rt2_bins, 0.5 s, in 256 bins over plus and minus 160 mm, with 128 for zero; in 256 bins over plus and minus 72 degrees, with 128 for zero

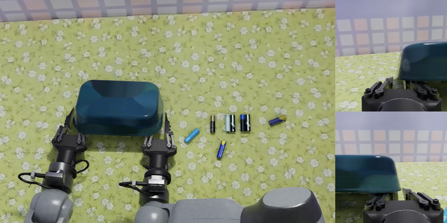R 530 -55 31, 97 -11 -23, -11 -99 3, 25. L 560 175 30, 96 -16 -23, -17 -98 -2, 25. Camera 150 -45 1223, 31 -2 -95, -7 -100 0

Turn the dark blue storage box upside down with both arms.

0 86 133 118 131 137 126 183 87 134 119 128 138 130 184
